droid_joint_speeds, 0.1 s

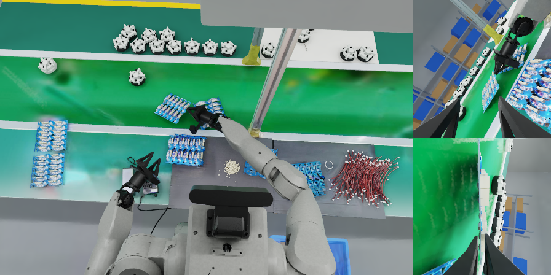R joints -41 -12 68 54 52 18 -5, 694 172 54, 47 83 -30, 15 26 96, 8. L joints -43 31 12 -123 -21 -20 11, 390 286 207, 87 -49 -7, -36 -52 -78, 44. Camera 41 45 1424, 35 2 -94, 5 -100 0

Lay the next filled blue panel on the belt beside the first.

[0.00, 0.00, 0.00, -0.04, 0.01, 0.03, -0.03, 1.00, 0.04, 0.32, 0.11, 0.15, -0.67, -0.66, -0.19, 0.50]
